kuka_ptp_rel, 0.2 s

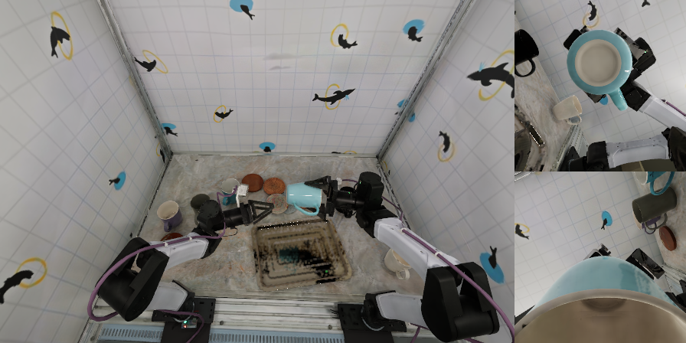R joints 10 75 44 17 -66 99, 300 -94 268, 23 97 -11, -39 -1 -92, 81. L joints -29 79 26 61 48 -72, 252 30 251, 24 -97 9, -40 -2 92, 95. Camera -124 46 864, 66 3 -75, 4 -100 -1

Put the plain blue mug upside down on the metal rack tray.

R: GRIP(40.0)
L: PTP_REL {A1 -4.01, A2 3.79, A3 3.72, A4 -0.82, A5 -5.70, A6 0.40}
L: GRIP(95.5)
